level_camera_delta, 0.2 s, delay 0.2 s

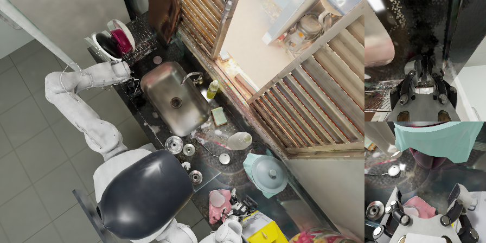R 329 1085 -195, 51 58 64, 78 1 -63, 120. L -349 1207 477, -6 99 9, -90 -1 -45, 13. Camera 1222, 0 98 19, 100 0 0

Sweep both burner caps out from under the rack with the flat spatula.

L472500531493515520487
